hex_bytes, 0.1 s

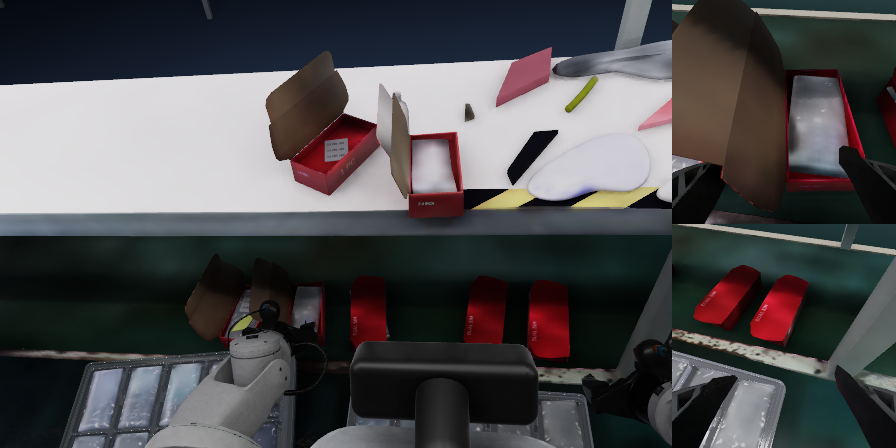R 318 833 440, -9 71 70, 99 0 13, 82. L -224 936 639, -1 67 74, 100 0 1, 81. Camera 1006, -9 71 69, 99 13 0

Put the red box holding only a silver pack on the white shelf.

8008008008008008000008058068067FA8157F97EC
